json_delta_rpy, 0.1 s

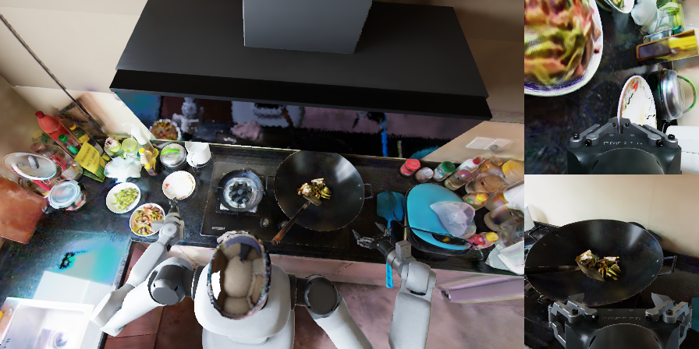R 297 -453 286, 75 33 -58, 39 -92 -1, 102. L 450 437 30, 80 27 -55, 57 -1 82, 4. Camera -93 -42 1394, 47 2 -88, 8 -100 2

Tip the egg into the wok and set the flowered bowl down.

{"left": {"position": {"x": 1.0, "y": 1.2, "z": -1.3}, "rotation": {"roll": 0.1, "pitch": -0.1, "yaw": 0.0}, "grip": 0.00}}
